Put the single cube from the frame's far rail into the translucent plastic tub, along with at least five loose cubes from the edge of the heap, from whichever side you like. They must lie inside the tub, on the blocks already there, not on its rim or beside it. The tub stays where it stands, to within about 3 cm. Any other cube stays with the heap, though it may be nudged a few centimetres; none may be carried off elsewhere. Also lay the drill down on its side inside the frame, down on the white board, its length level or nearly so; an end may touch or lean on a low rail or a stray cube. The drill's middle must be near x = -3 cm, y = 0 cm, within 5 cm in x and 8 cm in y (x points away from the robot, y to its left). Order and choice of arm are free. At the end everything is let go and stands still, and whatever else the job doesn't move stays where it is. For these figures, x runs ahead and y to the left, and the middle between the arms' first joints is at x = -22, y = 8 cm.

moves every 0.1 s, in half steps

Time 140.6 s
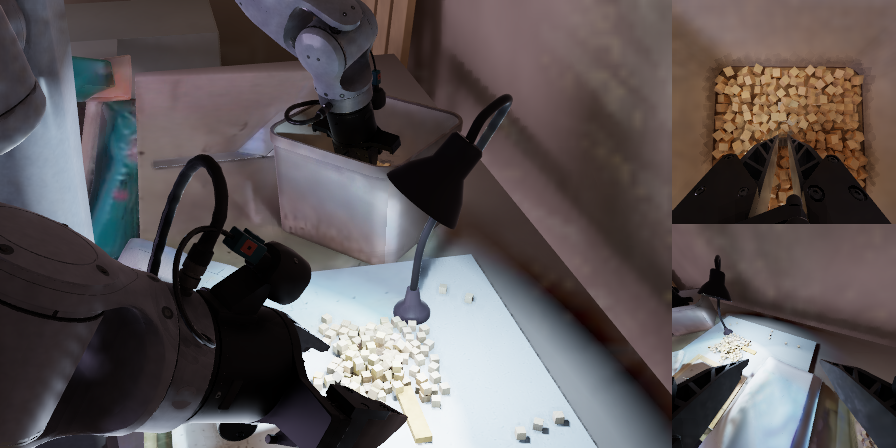C531 R505595356567557548558501418082e385566336 L513654533516596522581500442013e442551549

L500496500
L500494500
L500450500
L498408498e463482515
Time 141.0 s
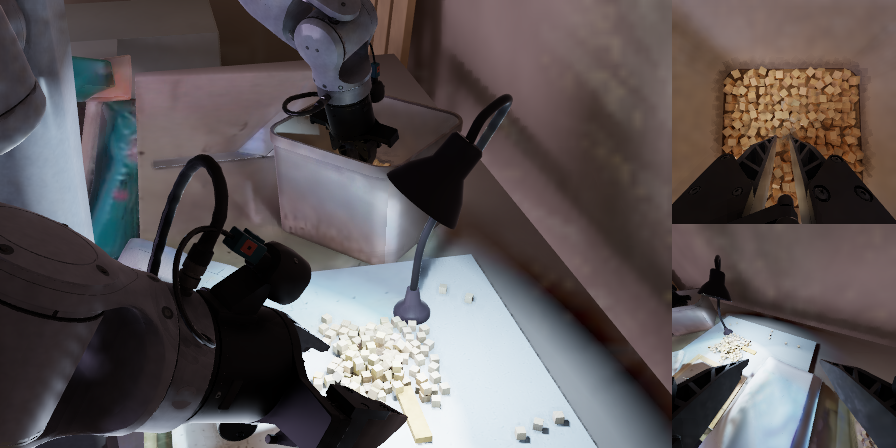C531 R505595356567557548558501418082e385566336 L512648533514596523581502441014e440549550

L507382497501500496516e457478516
L505380495499500496516
L505378495499500496536
L507378497501500496527
